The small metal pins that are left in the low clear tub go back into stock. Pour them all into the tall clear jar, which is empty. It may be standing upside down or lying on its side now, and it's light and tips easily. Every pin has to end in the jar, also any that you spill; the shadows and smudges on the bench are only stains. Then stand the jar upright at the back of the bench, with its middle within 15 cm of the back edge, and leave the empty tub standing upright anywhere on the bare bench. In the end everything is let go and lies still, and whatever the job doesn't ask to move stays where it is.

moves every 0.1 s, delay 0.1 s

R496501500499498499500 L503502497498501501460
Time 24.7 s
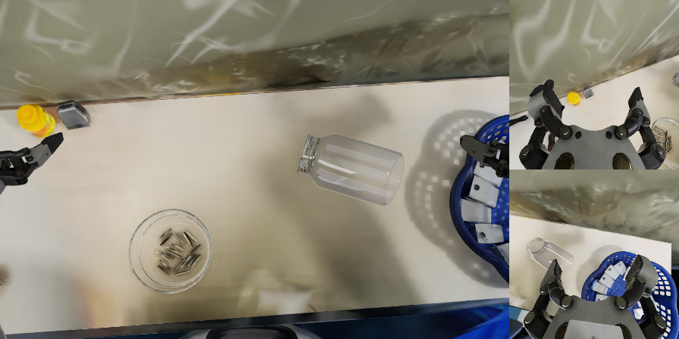C575 R587650305479559577596499527122e605660194 L418645308528529591595502470121e426671191

R492502499497496497500 L505504494496502501460
R485503498495493495500e525476504 L511508489493505502460
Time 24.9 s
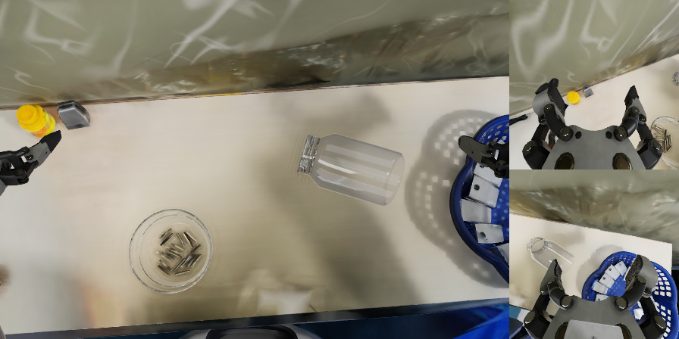C575 R586650305478561576596499529122e606659194 L418646307529531591595502469100e426671191

R480503498493491493500e532467507 L515512484490507503460
R478506497491488489500 L519515479487508504467
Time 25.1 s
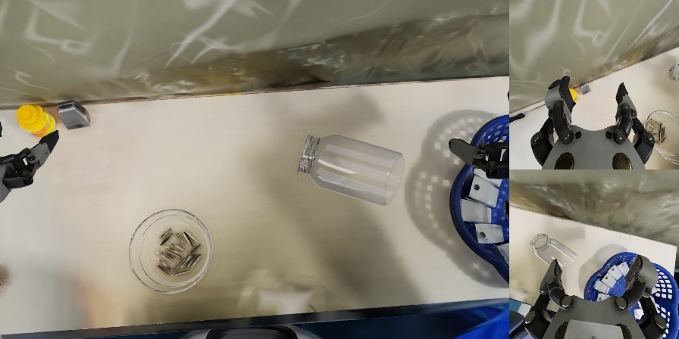C575 R582651305475564573594497534122e610655196 L421648305532537587594501465071e424670190

R474505497490486488500 L522516477486509505481e462488486
R472504497490486489500e519465530 L523517476485510505494e455484485
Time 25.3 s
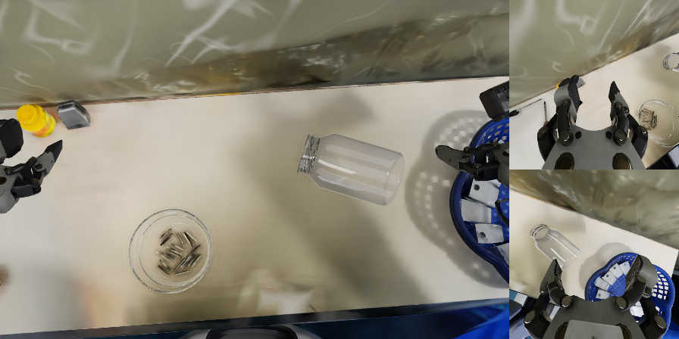C575 R577653304474571565590493543122e615649199 L425651300535546582592500460049e419669189

R471502498490486489500e514466533 L523520474484511506500
R475503498490486488500 L523519474485511506500
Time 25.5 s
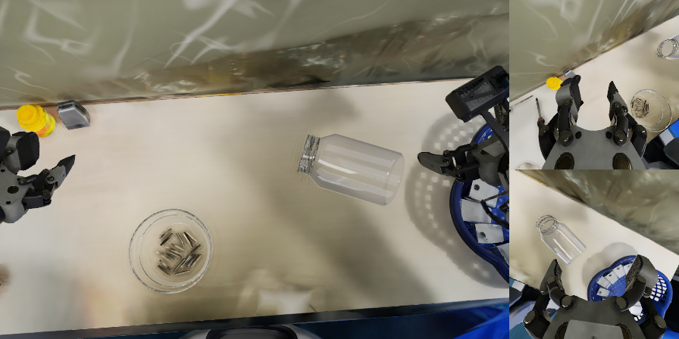C575 R570655303473578557585491553122e617644206 L429654295539556573589498454046e410666187

R472502499490486489500 L523517475485510505500e464481499
R469502500491486490500e505457537 L523517476485510505500e459476501
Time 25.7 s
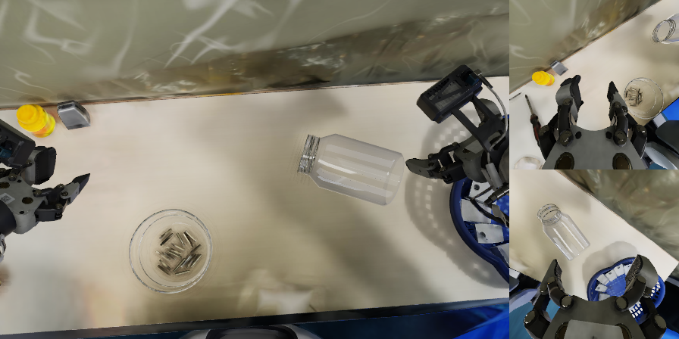C575 R564656302474584547578489562122e618638213 L434658290542565564585495448045e405663187

R473502499491486489500 L522519474485511506500
R475501500491487489500 L522519474484511505500
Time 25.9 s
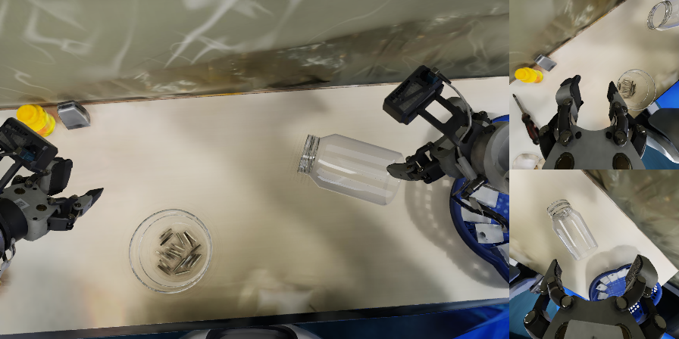C575 R557658301476590536568489572122e619628222 L439663284544575550581491442045e396658188

R473501500491487489500e489452539 L522517477485510505500e462467514
R473502500491486488500 L518522481485510506500e466467520
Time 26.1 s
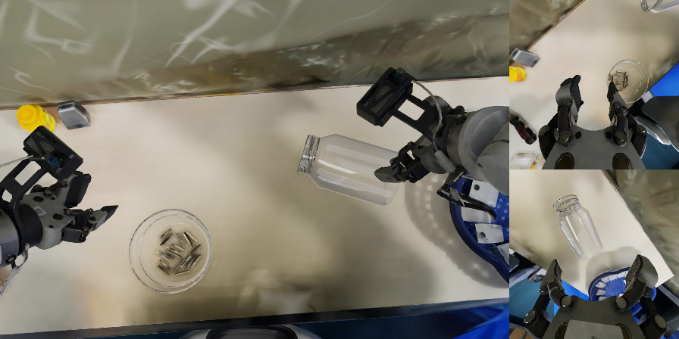C575 R551660300480594526561491579122e617620229 L444666279545581538577487437045e389652191

R476503501492486489500 L516524485486510505500
R484501501495491493500 L509515492491506503500
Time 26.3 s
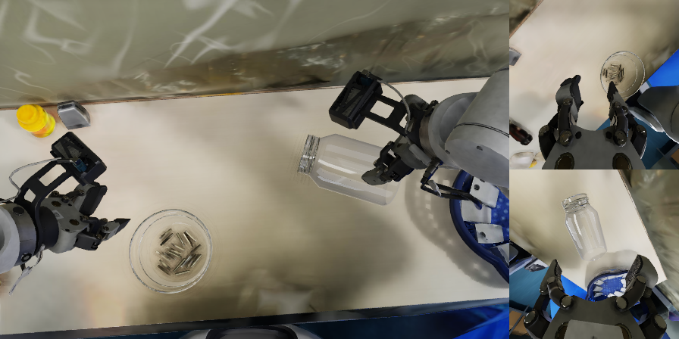C575 R546661299485597518552492585122e614613236 L447671275544586527573483434045e385648194

R490506501495492493500 L507513496492505502500e487481518
R491511500493491493500e483478518 L506515498492505503500e487480520
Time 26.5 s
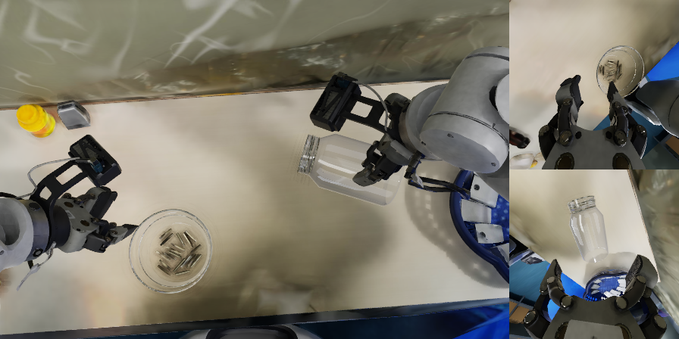C575 R544662299488598514547493588122e610609240 L449673274545587521571480432045e382644198

R491511499493492493500 L503515499493504503500
R496508501496493495500 L503509500496503501500
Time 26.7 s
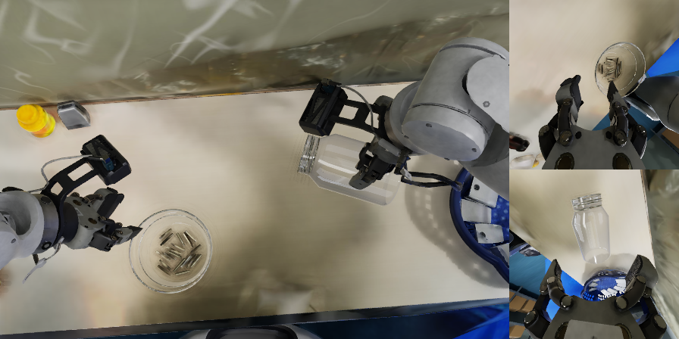C575 R542664299491599509542495591122e608606242 L450676274543589516570479431045e381642201

R498508501496494496500 L502506500497502501500e492486509
R499509500496496496500e491486507 L502504500e489481508
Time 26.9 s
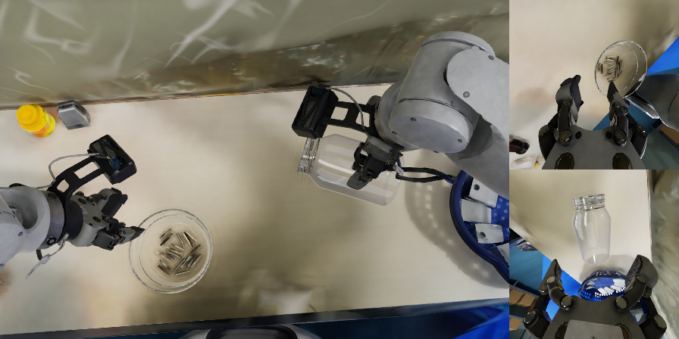C575 R542666299494600505537497593122e605604245 L451678274543589512568476431045e380640203

R499506501498497497500e492484506 L499504500499501501500
R500505501499497497500 L501504500499501501500
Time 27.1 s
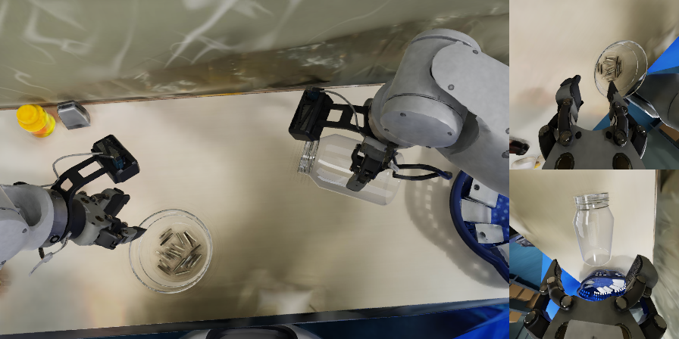C575 R541668299496600503535499594122e603602246 L451679274542590511568477431045e379638204

R500502501 L501502500e493485506
R499503500498498499500 Le489479506
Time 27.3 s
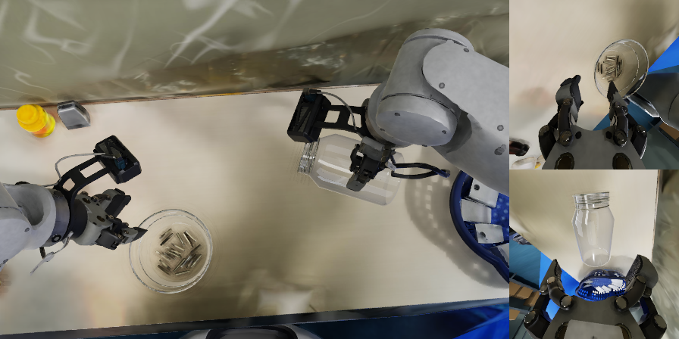C575 R541669299497600503534498594122e603601246 L451679274542590511568476430045e378637205

R500505500498497498500e493483504 L497500500
R500506500498497498500e492479504
